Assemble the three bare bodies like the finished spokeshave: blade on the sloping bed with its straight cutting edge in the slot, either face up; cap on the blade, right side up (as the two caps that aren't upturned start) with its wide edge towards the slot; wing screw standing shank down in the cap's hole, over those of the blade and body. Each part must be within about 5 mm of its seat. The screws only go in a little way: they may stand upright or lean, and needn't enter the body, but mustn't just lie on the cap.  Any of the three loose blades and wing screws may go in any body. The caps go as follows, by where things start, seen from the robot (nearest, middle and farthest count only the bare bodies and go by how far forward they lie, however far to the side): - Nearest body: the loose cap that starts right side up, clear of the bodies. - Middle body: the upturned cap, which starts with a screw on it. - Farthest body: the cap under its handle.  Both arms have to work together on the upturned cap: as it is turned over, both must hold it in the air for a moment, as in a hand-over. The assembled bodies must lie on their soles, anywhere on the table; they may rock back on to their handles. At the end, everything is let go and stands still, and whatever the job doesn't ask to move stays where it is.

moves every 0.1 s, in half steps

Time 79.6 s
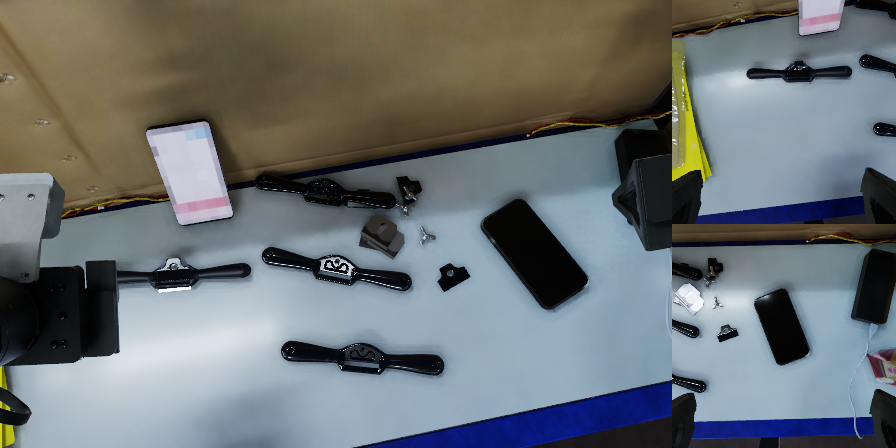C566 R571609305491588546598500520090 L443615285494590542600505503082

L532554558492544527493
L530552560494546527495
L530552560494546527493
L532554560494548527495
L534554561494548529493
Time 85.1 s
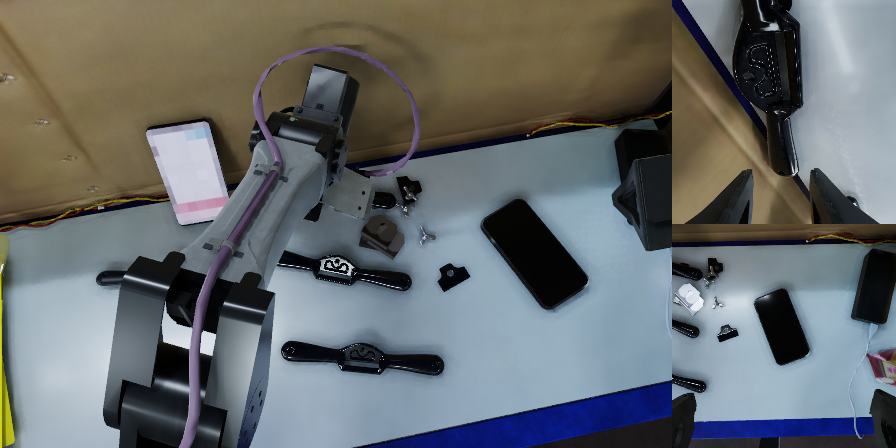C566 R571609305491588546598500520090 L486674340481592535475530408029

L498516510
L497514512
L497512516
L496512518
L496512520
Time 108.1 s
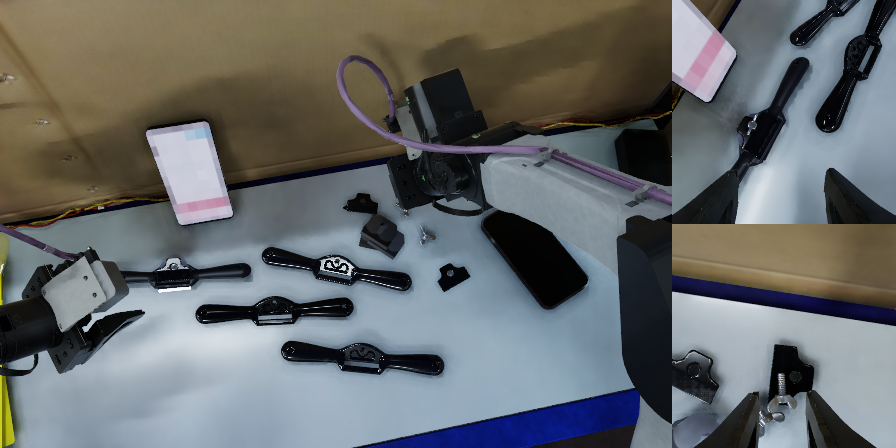C566 R526674345483589542593500537023 L439661297558567546553511416044

R494500509 L507480495505500456505
R494500509 L505482497505500460500
R494500509 L503484497504500462500
R494500509 L505486497503500466500
R494502507 L503486495503498468500
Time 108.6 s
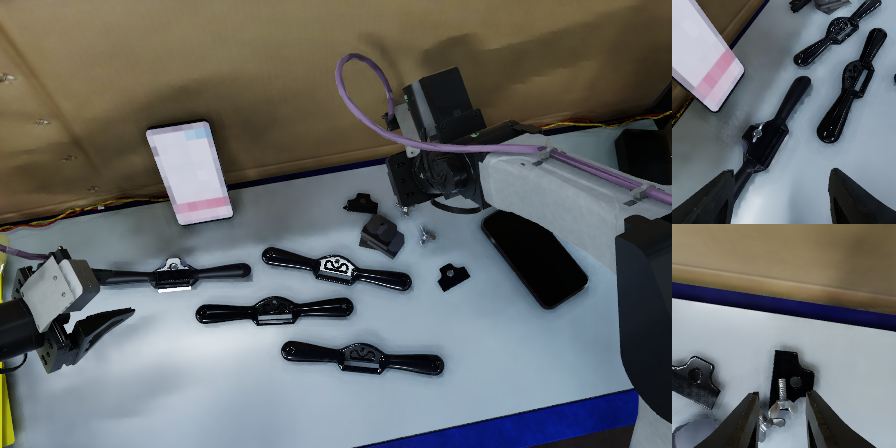C566 R525674346483589543593500537023 L436658297568556548555505417049

R498504502 L503486495503498468500
R498504500 L505488495502498472500
L509492498501498476500
L511492496500498480500
L511494498500498482500
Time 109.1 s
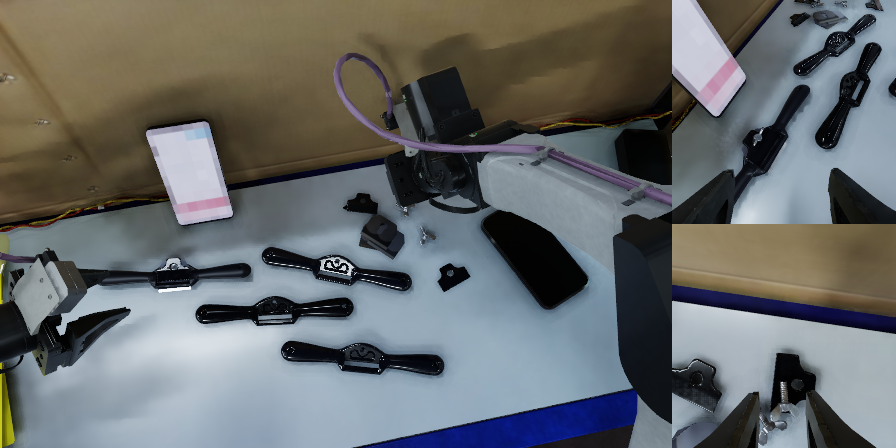C566 R525674346483588543593500537023 L435657297571550549556503417049

L511496498499498484500
L509496498499498484500
L509496496499498484500
L509496498499498484500
L509498496498498483500
L509498496498498483500
L509498496497498485500
L509498498499498485500
L509498498499498485500
L509498498499498485500
L509498498499498485500
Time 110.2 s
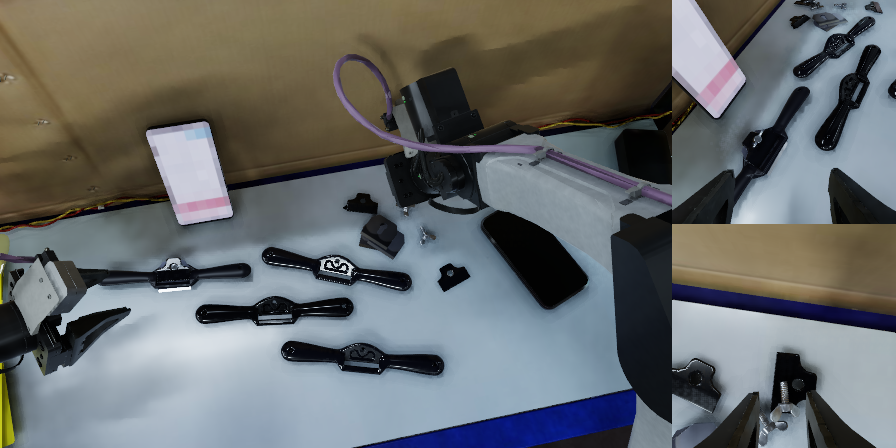C566 R525674346483589543593500536023 L435657297571549550556503417049

L509498498499498485500
L507500495497498485500
L505500495498500489500
L503498497499500494500
L502496500
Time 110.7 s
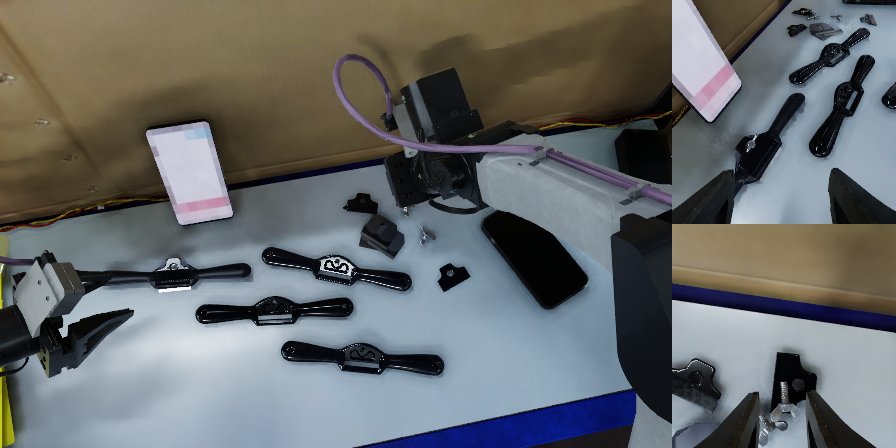C566 R525674346483589543593500536023 L436657296574546550556499417049

L500496500
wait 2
R500510502500496500500
R500518502500494500500
R500530502500490500495
R500536500500488502495
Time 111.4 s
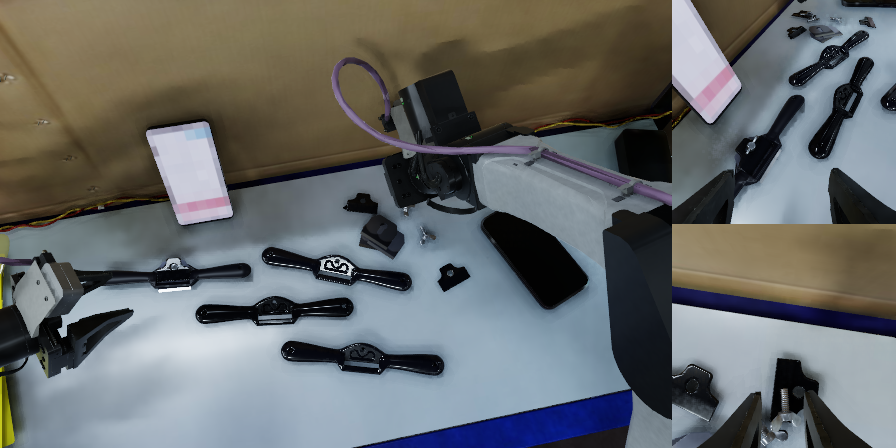C566 R524676347483588544593500537020 L436657296574545550556499417049

R502536498500488502500
R503536495500488500500
R506534491498492500500
R508534490496494499500
R508532490496494499500
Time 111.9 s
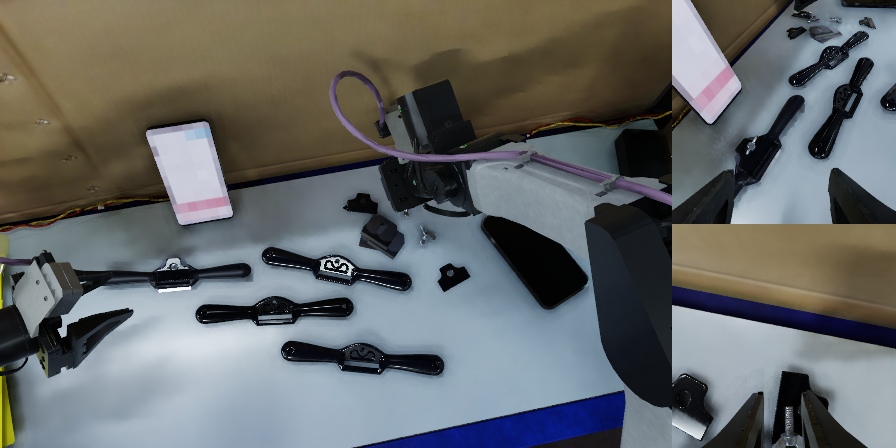C566 R523680348481587545591499541019 L436657296574545550556498417049

R509530488496496499500
R511528486496496499500
R511528486496496499500
R511524488496496499500
R511522488494496499500
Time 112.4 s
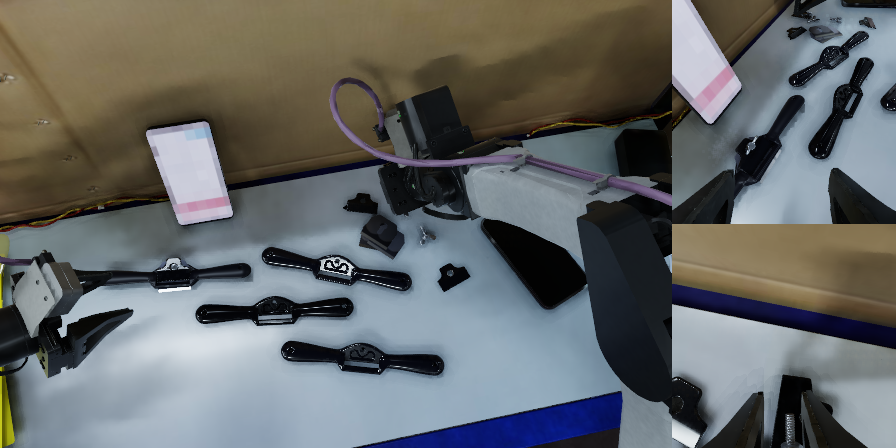C566 R523682348480587545591499541019 L436657296574545550556498417049

R511518486494496499500
R511516486494496499500
R511516486494496501500
R511516486494498501500
R511516486494498499500
R511516486494498499500
R511516486494498499500
R511516486494498499500
R511516486494498499500
R511516486494498499500
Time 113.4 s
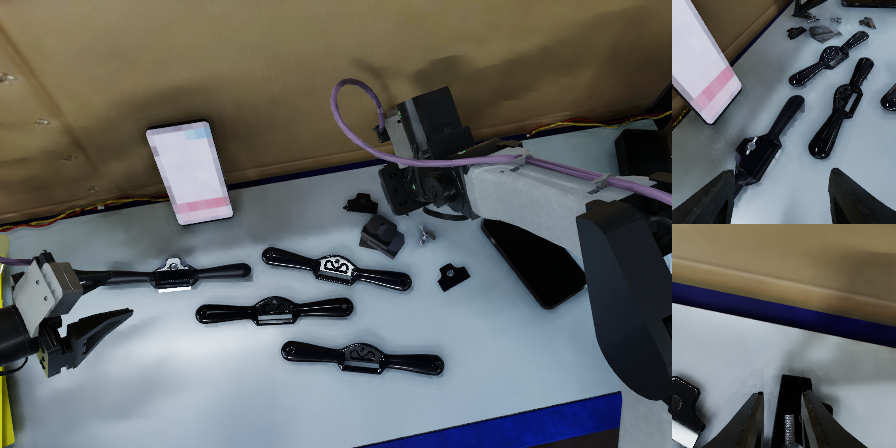C566 R523683348480587545591499541019 L436657296574545550556498417049

R509514488
R506512489
R503506495
R501504494
R501504496
R501504496
R501504496
R501504496
R501504496
R503504497
R503504497
R503502497
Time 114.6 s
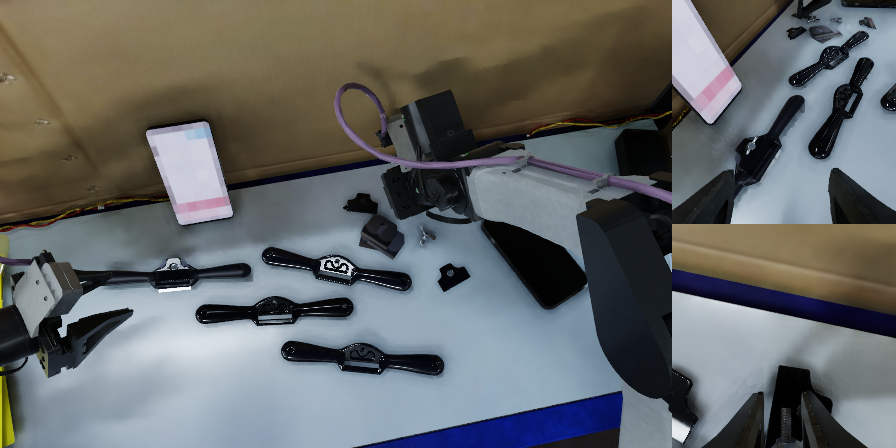C566 R524684347480588543591500542019 L436657296574545550556498417049

R503502497
R501502496
R501502496
R501502496
R501502496
R501502496
R501502496
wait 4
R502500498
R505502497
R505502497
R502500498
R502500498500500500495
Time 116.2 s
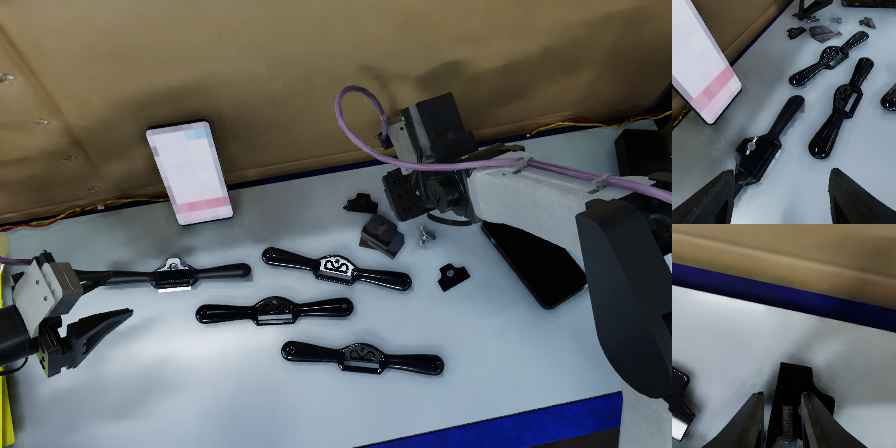C566 R524685347480588543591500542018 L436657296574545550556498417049

R502500498500500500495
R502500498500500500492
R502500498500500500493
R503500497498500500493
R503502495498500500495
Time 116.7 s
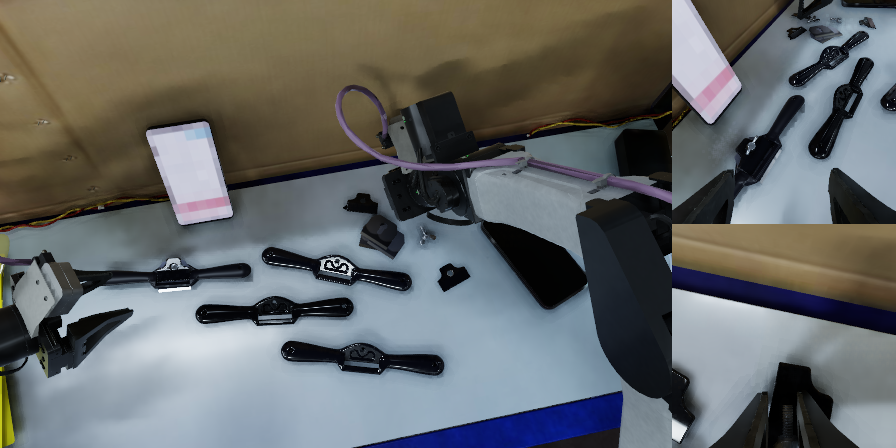C566 R524685347480588543591500542014 L436657296574545550556498417049

R503502497500500500495
R503492495500500500506
R503484495
R506460493
R506436493
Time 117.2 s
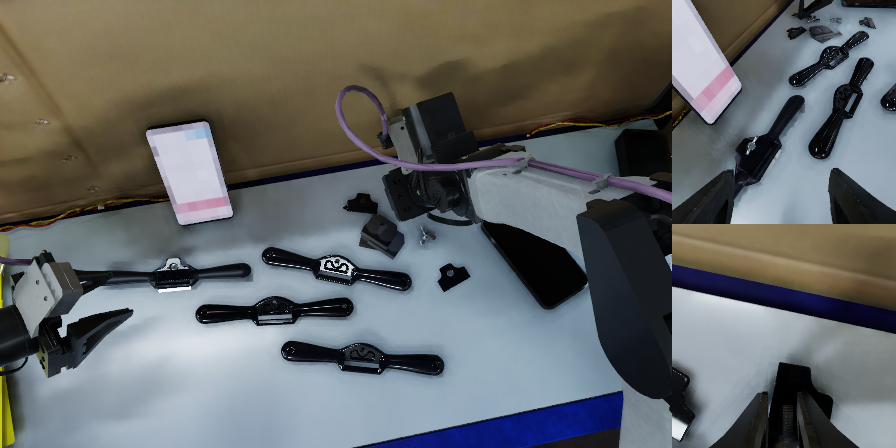C566 R525685346481589542591500542014 L436657296574545550556498417049

R525428497498494500500
R541420511503488503500
R560434525509484504500
R561450530511480505500
R548466525511480505500
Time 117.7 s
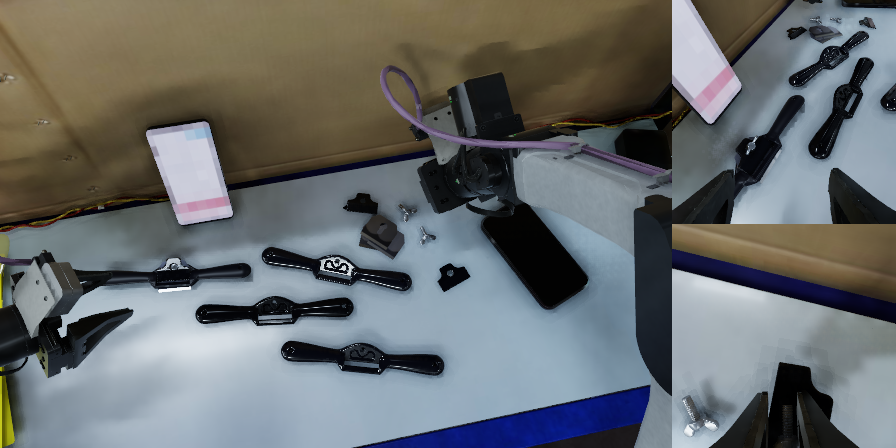C566 R537680347479590538589501546014 L436657296574545550556498417049

R524486513509482504500
R502496509507484504500
R494500511509488504500
R490500516509490504500
R491502514509494504500
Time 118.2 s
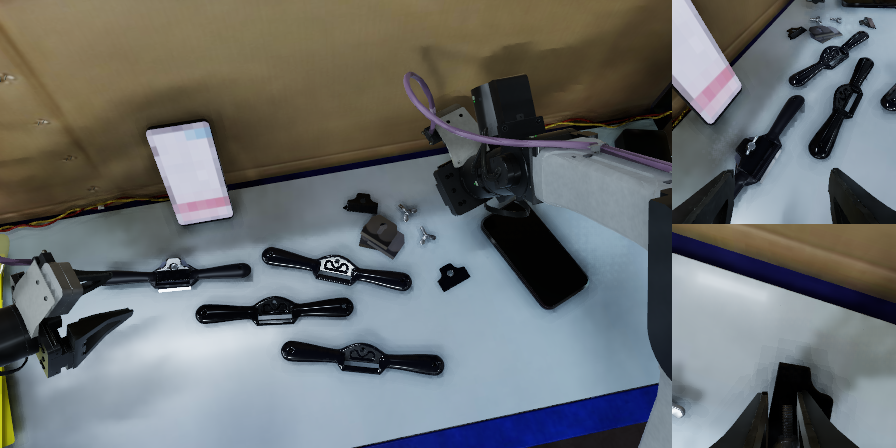C566 R540681347476590537586501551014 L436657296574545550556498417049

R491506512508496502500
R494508511506498501500
R493510513506498501500
R493510513505498503500
R494508511505498503500
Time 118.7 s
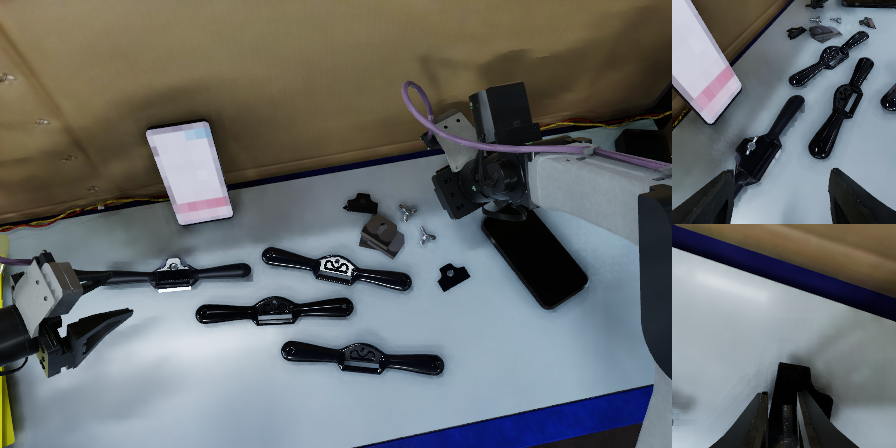C566 R539684347476589538585501552014 L436657296574545550556498417049

R494506511505498503500
R494506507
R497504505
R497504503
R497504503
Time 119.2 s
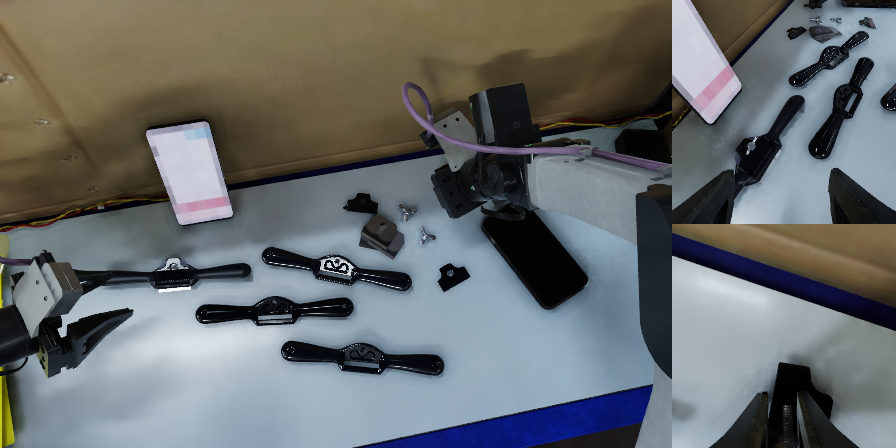C566 R539684348475588539585501553014 L436657296574545550556498417049

R497504503
R497504503
R497504503
R497504503
R498504502
R498504502
R500504500
R500504498
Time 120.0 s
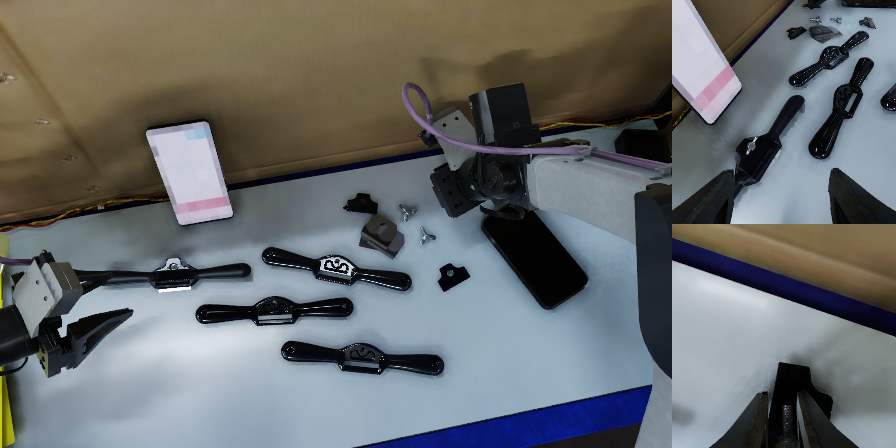C566 R538684348474588540585501553014 L436657296574545550556498417049

R500504498
R500504498
R500504498
R500504498
R500504498
R500504498
R500504498
R500504498
R500504498
R500504498
R500504498
R500504498
R500504498
R500502498
R500500498
R501500496498500498514
hold
R501500496498500498496
R502498498498502498491
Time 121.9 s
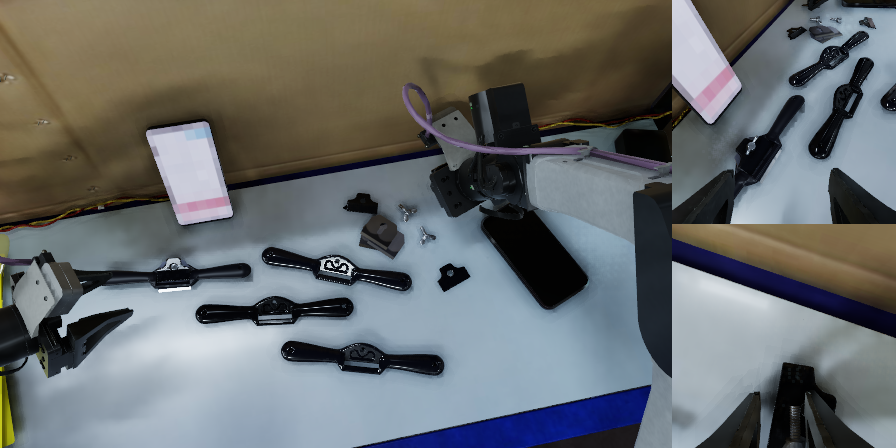C566 R538685348473588540584501553020 L436657296574545550556498417049

R503498497498502498494
R503498497
R503498497
R503498497
R503496497
R503494497
R502494498
R502492498
R502492500
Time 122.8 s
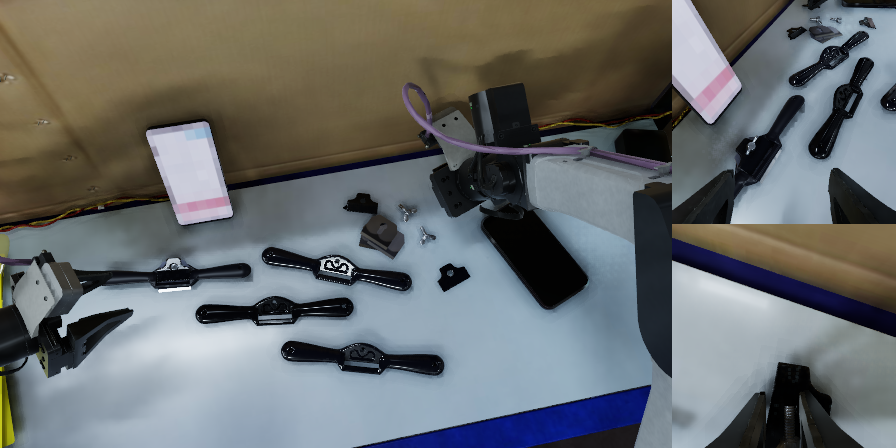C566 R538685348474588540585501553017 L436657296574545550556498417049

R502492500
R502492500
R502494500
R502494500
R502494500
R502494500
R502494498
R502494500
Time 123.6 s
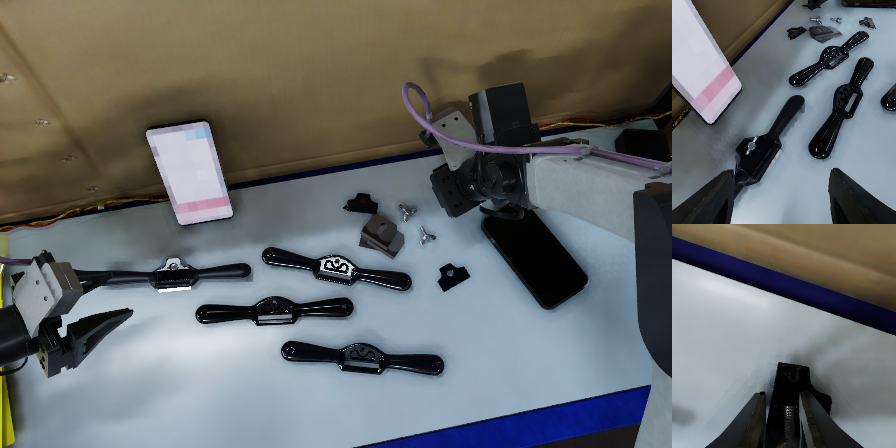C566 R538685348474588539585501553017 L436657296574545550556498417049

R502494500
R500492500
R500492500
R500492502
R502492502
R502492502
R500492502
R500492502
R500492502
R500492502
R500492502
R500492502
R502492502
R502492502
R502492502
R503490505
R503488505
R503486505
R503488503
R501488504
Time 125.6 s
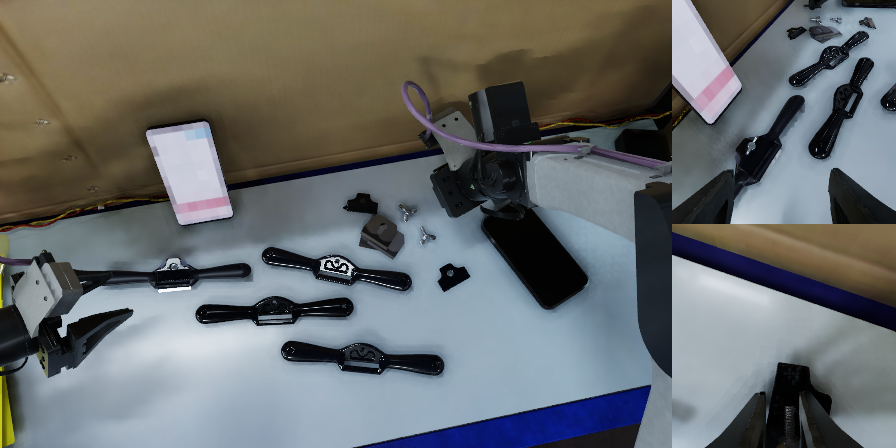C566 R539685348474589538585502553017 L436657296574545550556498417049

R501488504
R501488504
R501488504
R501488504
R501488504
R501488504
R501488504
R501488506
R501488506
R500488508
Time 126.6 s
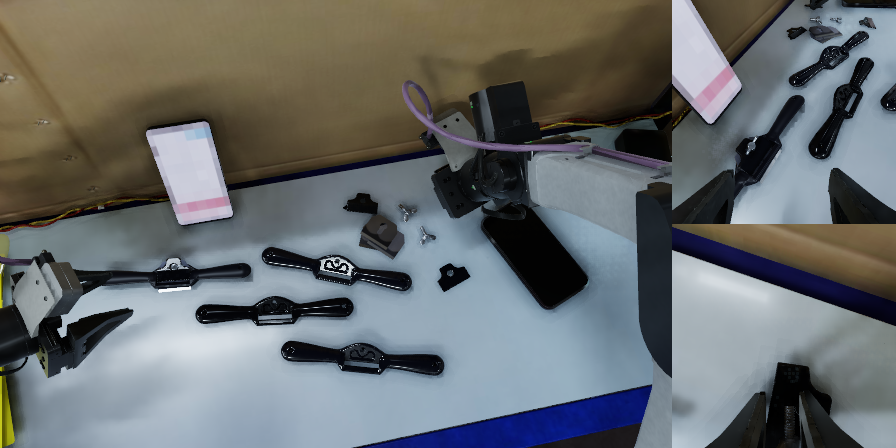C566 R539685347475589537585502553017 L436657296574545550556498417049

R500488508
R500488510
R498488510
R498490510506500501500
R498488510506500501500
R498488510506500501500
R498488510506500501500
R498488510506500501500
R498488510506500501500
R498490510506498501500
R498490510506498501500
R498490510
R496492509
R496492509
R496492509
R496490509506498501495
R496490509506498501495
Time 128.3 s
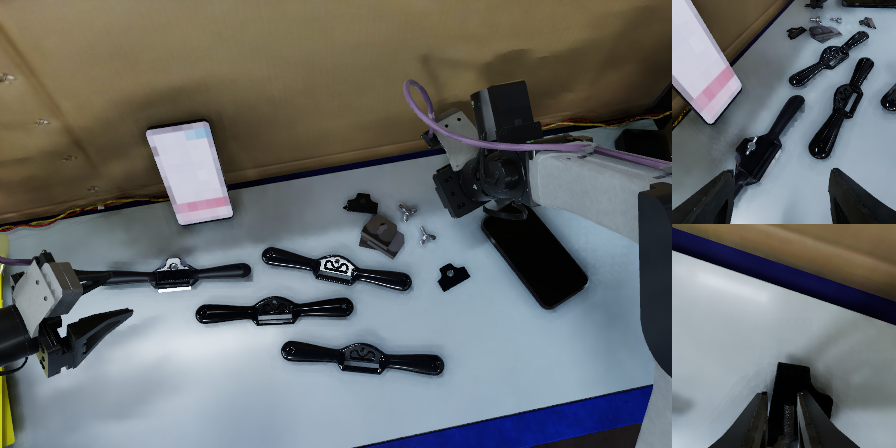C566 R540685347475589538585501553015 L436657296574545550556498417049

R496492509506498501493
R496492509506498501495
R496492507506498501495
R496494507504498501506
R496494507
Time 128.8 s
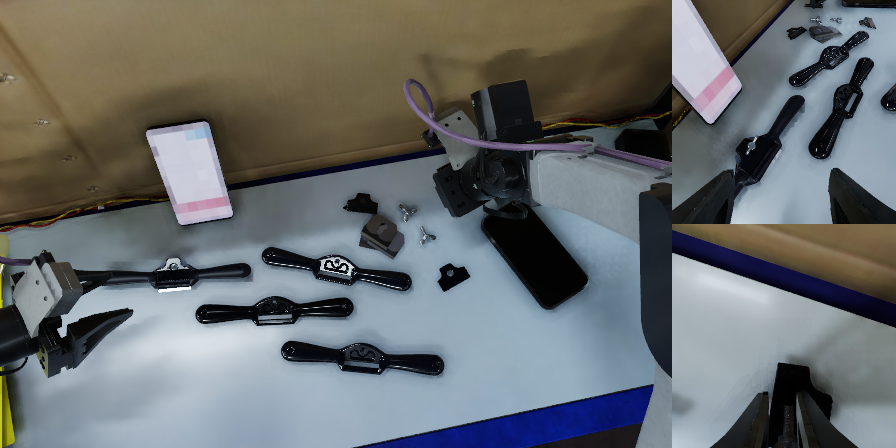C566 R540684347475589538585501553014 L436657296574545550556498417049

R496494507
R496494507
R496494507
R496494507
R496494507
R497494505
R497496505
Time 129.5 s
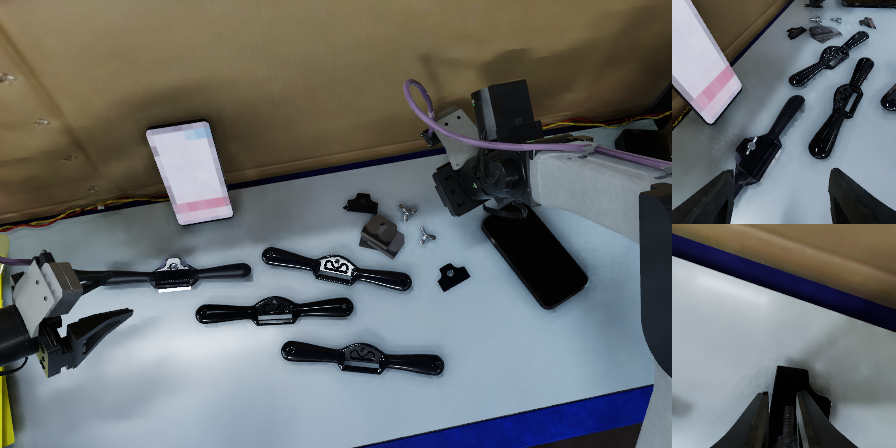C566 R539684348475589539585501553014 L436657296574545550556498417049

R497496503
R498496502
R498496502
R498498502
hold
R498498502
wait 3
R498492502
R498484502
R498466500
R498452498
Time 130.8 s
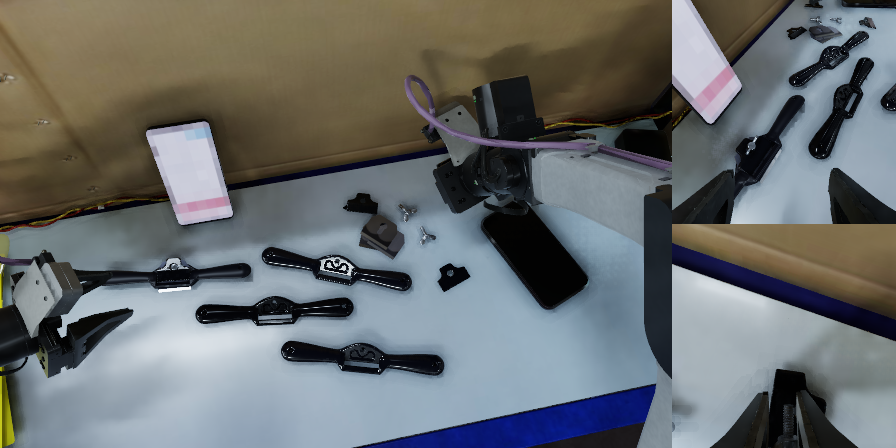C566 R539682349475588540585500553014 L436657296574545550556498417049

R502452482
R504460464
R508488436494500501500
R510514414490500498500
R511532423488502497500
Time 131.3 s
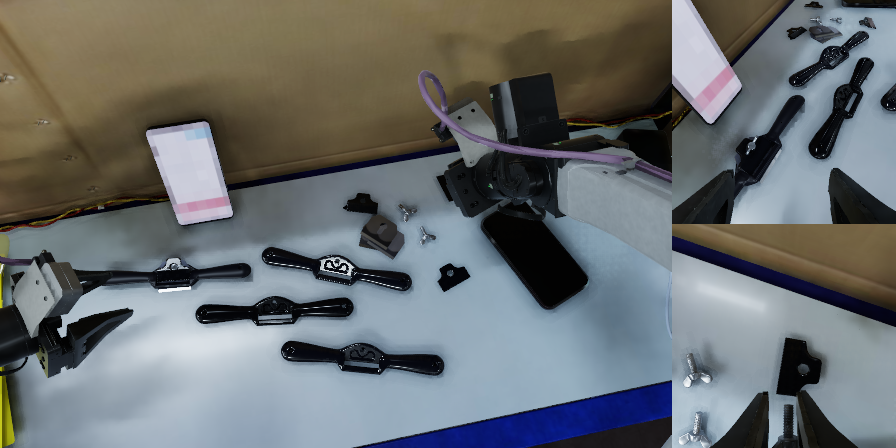C566 R541673342474587542585499553014 L436657296574545550556498417049

R506538444492502500500
R500536463
R498532471
R496532481
R494530490
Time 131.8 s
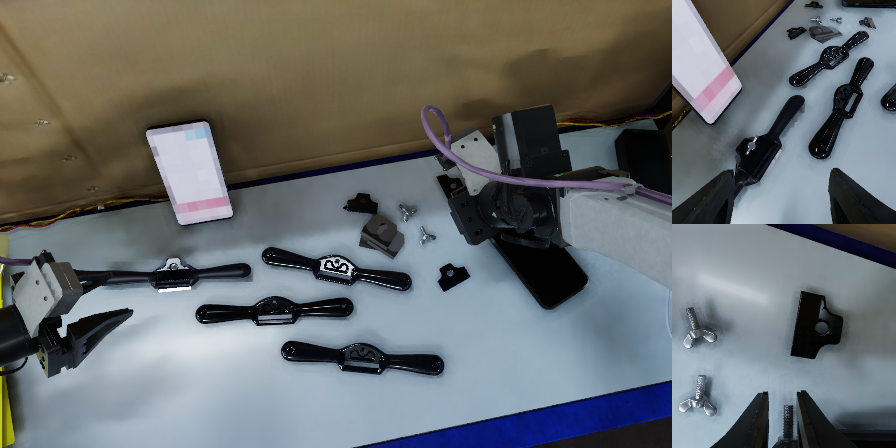C566 R542678336475588540585500553014 L436657296574545550556498417049

R495532493
R496538489
R497540485494502499500
R498546483492502498500
R498552481490502498500
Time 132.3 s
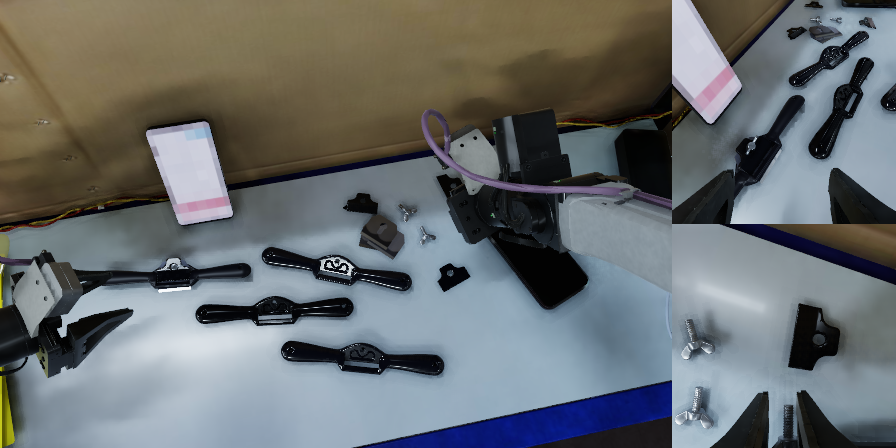C566 R541677337474586544584498554014 L436657296574545550556498417049

R500552482488502497500
R500552480488502497500
R501550478488502497500
R500546480488502497500
R501546478486502497500
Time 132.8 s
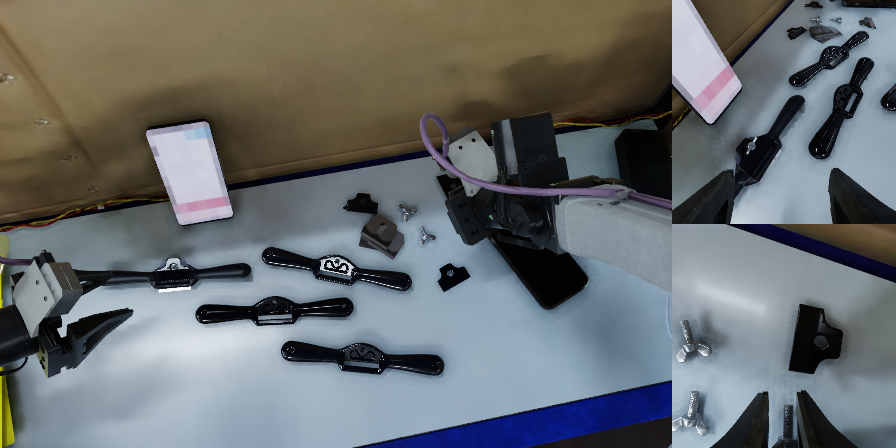C566 R541679338474586544584498554014 L436657296574545550556498417049

R501544478486502497500
R501544478488502497500
R501542478488502497500
R501542478488502497500
R501542478486502497500
R501542478486502497500
R501542478486502497500
R501542478486502497500
